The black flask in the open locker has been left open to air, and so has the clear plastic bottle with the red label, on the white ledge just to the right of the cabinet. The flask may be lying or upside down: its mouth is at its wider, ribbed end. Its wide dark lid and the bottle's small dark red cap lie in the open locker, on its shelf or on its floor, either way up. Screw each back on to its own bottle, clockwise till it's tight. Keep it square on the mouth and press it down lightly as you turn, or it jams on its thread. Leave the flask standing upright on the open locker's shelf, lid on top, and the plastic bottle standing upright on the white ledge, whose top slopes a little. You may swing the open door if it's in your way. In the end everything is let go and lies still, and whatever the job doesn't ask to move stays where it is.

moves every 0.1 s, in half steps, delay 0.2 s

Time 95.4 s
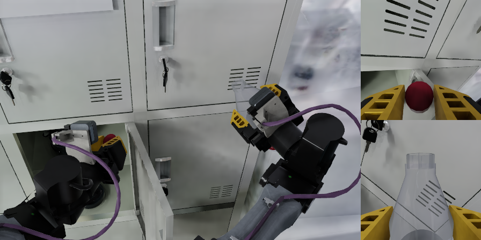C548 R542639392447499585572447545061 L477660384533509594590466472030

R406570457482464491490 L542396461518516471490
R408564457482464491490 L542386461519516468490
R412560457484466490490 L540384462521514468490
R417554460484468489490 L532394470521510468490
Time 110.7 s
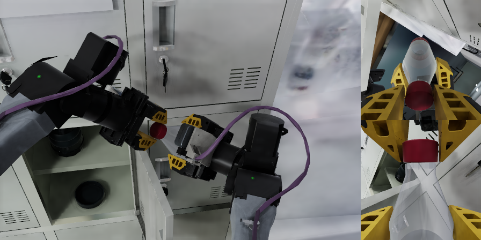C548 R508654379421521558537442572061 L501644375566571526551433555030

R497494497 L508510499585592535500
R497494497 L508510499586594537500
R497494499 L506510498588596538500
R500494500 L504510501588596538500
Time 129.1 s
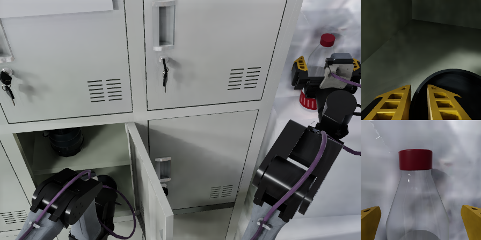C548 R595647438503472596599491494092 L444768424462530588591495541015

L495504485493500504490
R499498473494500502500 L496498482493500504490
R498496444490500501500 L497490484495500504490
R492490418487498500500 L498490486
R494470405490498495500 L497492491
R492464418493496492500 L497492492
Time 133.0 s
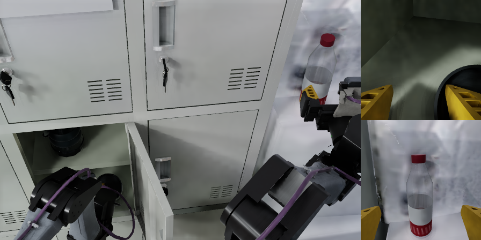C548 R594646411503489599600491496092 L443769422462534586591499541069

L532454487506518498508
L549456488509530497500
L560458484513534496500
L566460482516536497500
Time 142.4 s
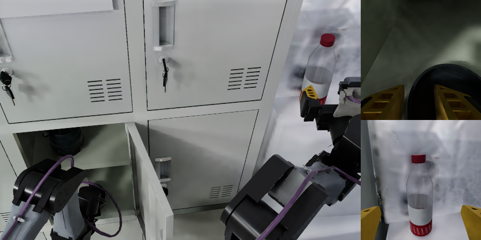C548 R594646411503489599600491496092 L437770418471549582595507530031

L509446528526498489500
L511452526524500490500
L512458523520500491500
L511464520516502492500
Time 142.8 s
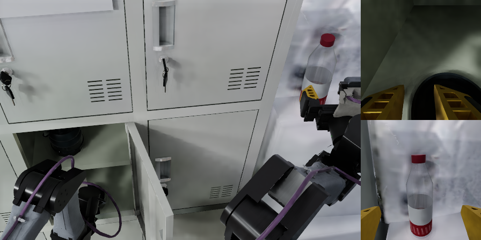C548 R594646411503489599600491496092 L436768419468544584594506532031

L508474516513502494500
L506480513507502496500
L505488509
L504492507
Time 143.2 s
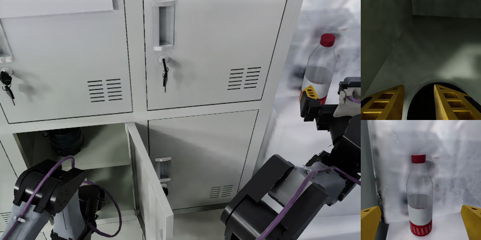C548 R594646411503489599600491496092 L437764420469539587594501533031

L504492507
L504492507
L504494505
L504494505
L504494505
L504494505
L501498502
hold
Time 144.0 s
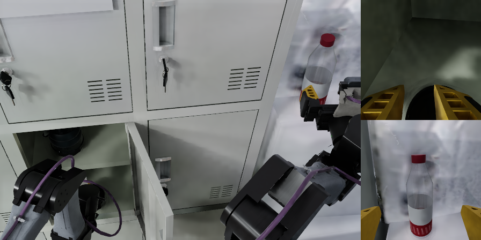C548 R594646411503489599600491496092 L437763421470538587595500532031

L499506498
L499506498
L499506496
L499506496
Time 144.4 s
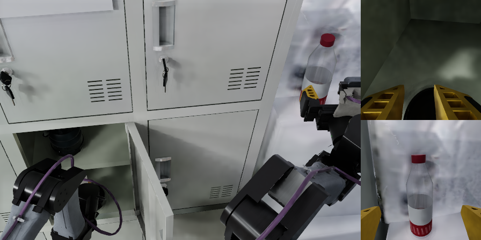C548 R594646411503489599600491496092 L438762422471538588595500532031

L499506498
L499506498
L497504499
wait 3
L513504483
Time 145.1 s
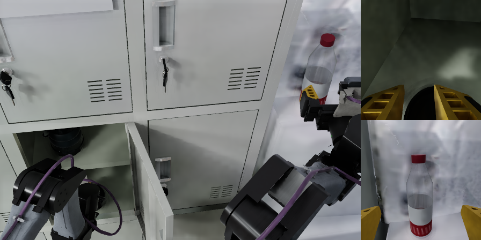C548 R594646411503489599600491496092 L438763421471539587595500532031

L525504468502500499500
L536506455503500501540
L540502449506500500540
L532498451508496499540
L522500453510492499523
L515506455509490501513
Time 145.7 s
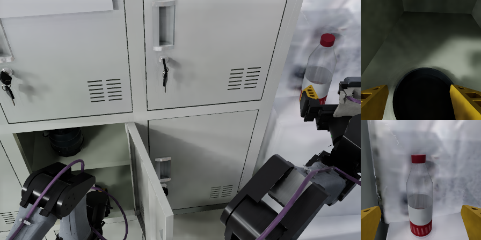C548 R594646411503489599600491496092 L445765415475541588596501527076

L510512459509490501500
L499516465507490502500
L487528468505490503500
L479540469501490504500
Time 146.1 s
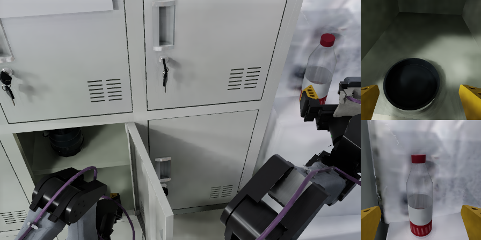C548 R594646411503489599600491496092 L451764411476538589596499526093

L480546471499490504500
L484542476501492504500
L489534485503492503500
L490532489504492501500
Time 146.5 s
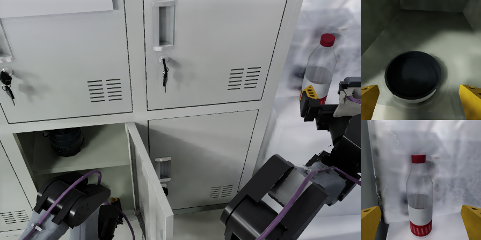C548 R594646411503489599600491496092 L451767408475539589596499528093

L489530491504492501500
L488528489503494503500
L487524487503494503500
L487520487503494503500
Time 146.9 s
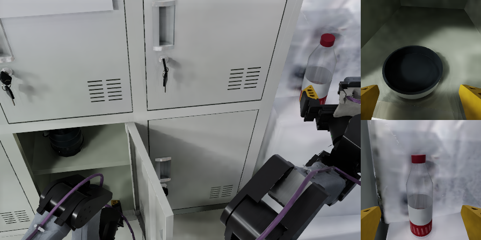C548 R594646411503489599600491496092 L451770408475539589596499528093

L488516489505494503500
L488516489505494503500
L488516489503494503500
L490514489501494504500
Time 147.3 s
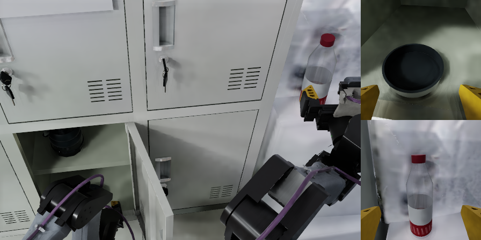C548 R594646411503489599600491496092 L451770408474539589596499528093

L494506494
hold
hold
hold
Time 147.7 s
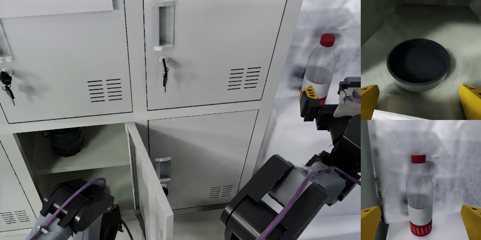C548 R594646411503489599600491496092 L450772406472537588595500530093

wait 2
L497504509
L492504520
L489504529
L487506532
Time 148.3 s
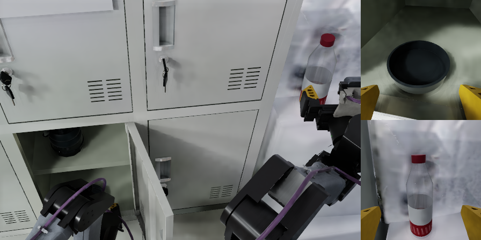C548 R594646411503489599600491496092 L450772407471536589595499531093

L485510530494504502500
L487514530493506504500
L495516516489508506500
L497518516487510506500
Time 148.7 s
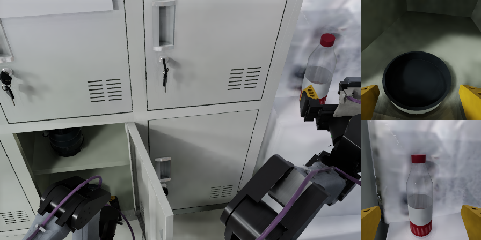C548 R594646411503489599600491496092 L448770412470533589594495534093

L498518513487510506500
L496516520489510506500
L497514516489508506500
L496516514489508506500
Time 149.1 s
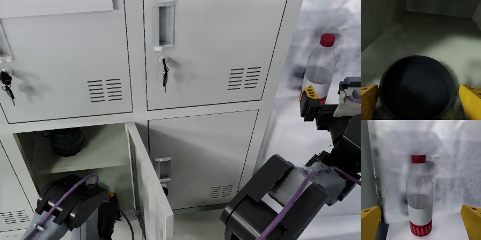C548 R594646411503489599600491496092 L447771415470533589594495534093

L497516511487510506500
L497514516487510506500
L496514512487510506500
L499514509489508506500
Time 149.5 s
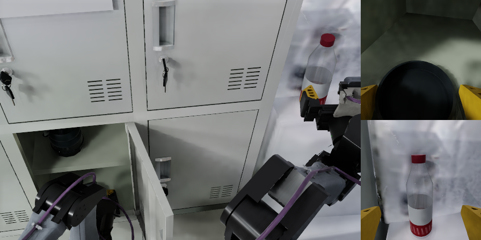C548 R594646411503489599600491496092 L447770417470533589594495534093

L502512506489508506500
L504512505491508505500
L503512503491508505500
L504512505491508505500
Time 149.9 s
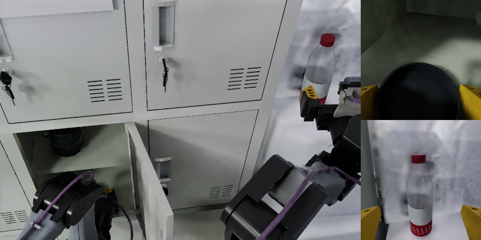C548 R594646411503489599600491496092 L446771418470534589594496534093

L503510503491508505500
L501508502495506504500
hold
hold
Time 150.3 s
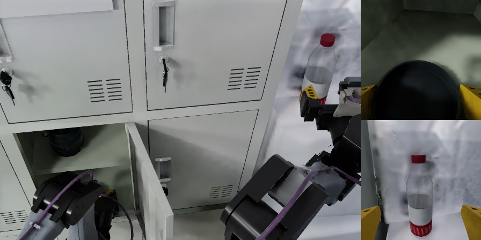C548 R594646411503489599600491496092 L446772418472536589595499531093

hold
hold
hold
L500498500500498500460
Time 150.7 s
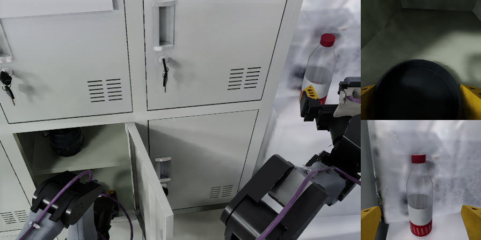C548 R594646411503489599600491496092 L446772418473537589596500530093

L500498500500498500460
L500498500500498500460
L500498500500498500460
L500498500500498500460
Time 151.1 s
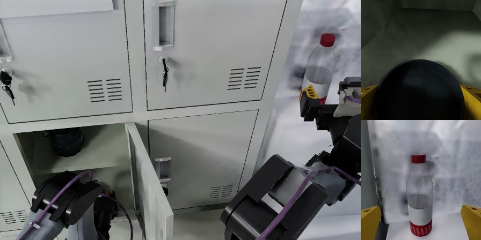C548 R594646411503489599600491496092 L446772418473537589596500530087

L499490498
L499482496
L501474496
L500466494
L498466494
L498468501
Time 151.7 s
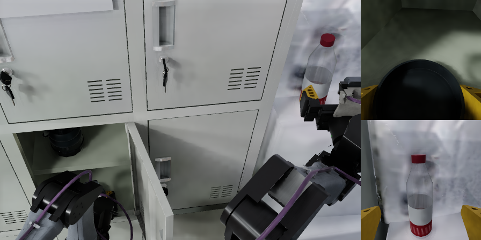C548 R594646411503489599600491496092 L446772418473537589596500530087

L500468506
L503468508
L503468508
L503468508
L501470508505498496490
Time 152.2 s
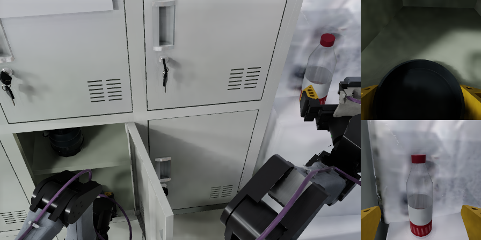C548 R594646411503489599600491496092 L445772416472539588596501529087

L500476506505498496490
L499488503
hold
hold
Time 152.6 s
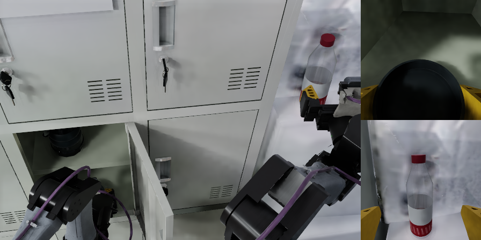C548 R594646411503489599600491496092 L446768418472538588596501530087

hold
R471498489501492502500 L503490478
R441496480503482501500 L509478457
R416494469503474503500 L515466444
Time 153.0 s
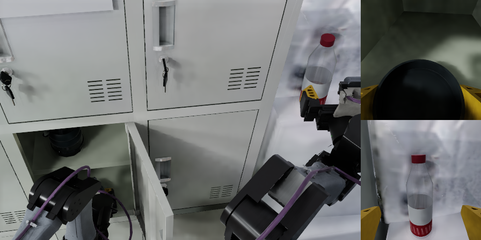C548 R594646411503489599600491496092 L446768417472538588595500530087

R425498472501476504500 L523462467509500497490
R418496474503472503500 L523450475512500492490
R411500473502470506500 L518446471510500491490
R398504466502466506500 L516442459508500491490
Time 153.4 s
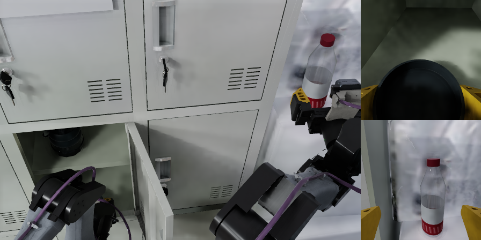C548 R586644408495487599600492504092 L447766408472540587595503530087

R419500472501474504500 L517454473508500493490
R419496472503472503500 L522448482508504487490
R414500469502472506500 L518440484506506481490
R402506465501468508500 L516424480505508477490
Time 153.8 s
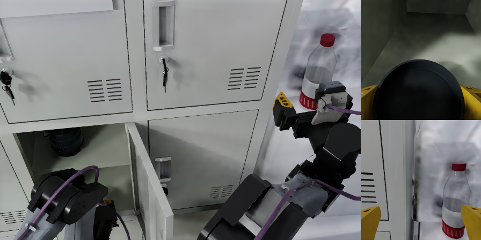C548 R574643405483486597598493516092 L449759402473540588596500529087

R421504471500474506500 L524442490506510479490
R423502471502474506500 L532442494504516473490
R420504469500472506500 L533440491499520471490
R406508464499468509500 L533426485498524467490
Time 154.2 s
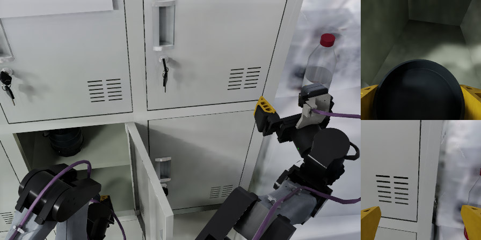C548 R562641401470484594595494529092 L448748399476539589595492529087

R425506470500474506500 L529444492498520475490
R427504469500476506500 L529450492498520475490
R425506470498474507500 L522456484492520477490
R410508464499470509500 L518444477491522473490
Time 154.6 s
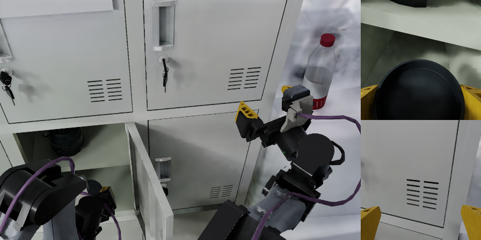C548 R551640397458482589591495542092 L452735397488538592595478522087

R429506471498476507500 L520454489492518477490
R431508470498476507500 L522454489492520477490
R427508469496476508500 L521460480491522480490
R413510466497472509500 L518448473491522478490
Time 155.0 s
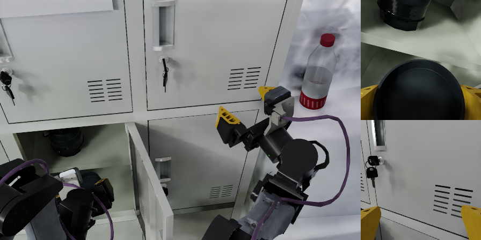C548 R539638393447480582584495554092 L453723396498538593593466516087

R434510471496478508500 L519460481492520482490
R439512474496480508500 L522458482492520482490
R437514475494478508500 L520462479489522480490
R420512469495474510500 L520450472489522478490
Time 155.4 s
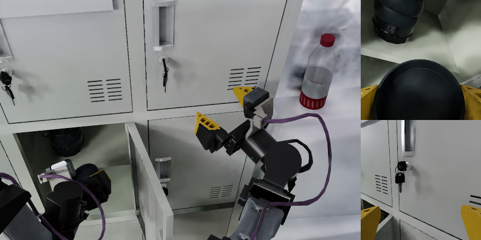C548 R527636389436478574576495565092 L454711394507536593589456511087

R441510475495482510500 L521462480490520482490
R444510478493484511500 L523464480491520484490
R444512483491484511500 L522468476486522484490
R431512483490480514500 L521450474487522481490
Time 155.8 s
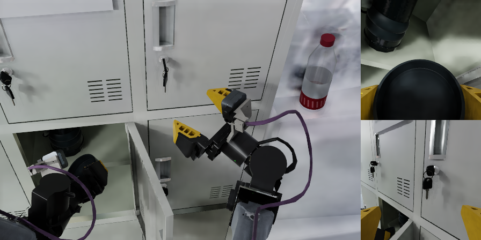C548 R514635384425477562565493576092 L455699391516533593584446505087

R453518492487488513500 L521456480492520484490
R454520496487490513500 L526454483492522484490
R448520494487490511500 L529452486490522482490
R433516488487484511500 L531426486492524477490
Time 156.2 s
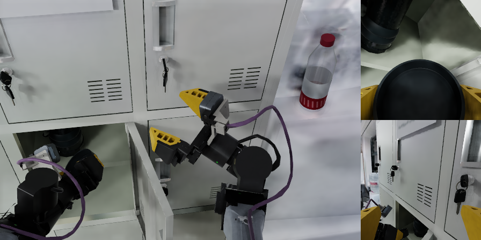C548 R503633378417474550553493584092 L455690388524532592579439501087

R453518497488492508500 L532426494499520479490
R456516500490492508500 L534422493499520479490
R447514499490490508500 L534428489496522480490
R430510494490484508500 L534414487497524478490
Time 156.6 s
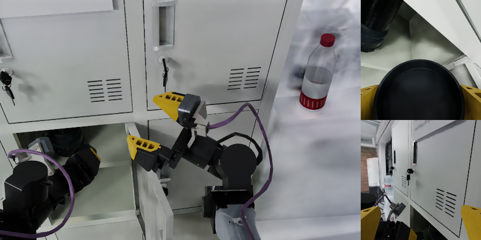C548 R492633374412472539542495591092 L457681385531530590573431498087

R448510502492492507500 L531420492500520481490
R478506516493504504500 L532418489499520479490
R499504523495510504500 L534420489497522478490
R506504523495510504500 L537406486498524475490
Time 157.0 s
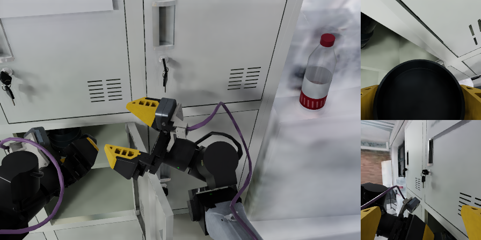C548 R481633369408471528530497595092 L459670383539527588566425494087

R505506522494510502500 L532414489502522480490
R504504520494508502500 L534412487501522478490
R504504518494508502500 L537414486499522479490
R503506516494506502500 L541400482498524475490
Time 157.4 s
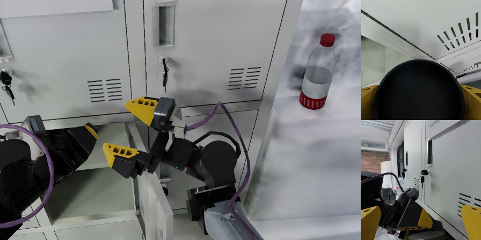C548 R481633370409470529531497595092 L462659382546523586557418491087

R502506512496506501500 L535412486502520480490
R501506508 L539410483501522478490
R499504504 L542412482501524478490
L546402481501524477490
